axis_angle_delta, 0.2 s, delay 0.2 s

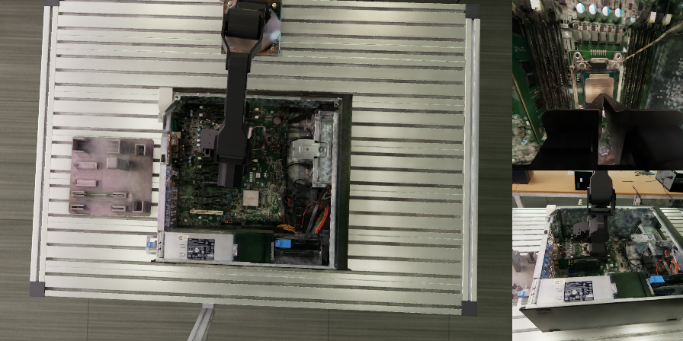R 313 -59 41, -18 1 -98, -98 10 18, 0. Camera 467 -20 1399, -5 0 -100, 6 100 0

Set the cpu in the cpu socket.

position: 1.1 0.1 0.8; rotation: 0.91 0.39 0.13 1.6
